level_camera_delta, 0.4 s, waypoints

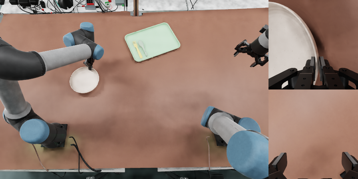R 547 712 439, -1 100 4, 75 3 -66, 85. L -321 979 555, -13 90 -42, 28 44 85, 7. Camera 1029, -1 93 37, 100 2 0

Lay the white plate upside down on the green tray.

L564411539526500492493
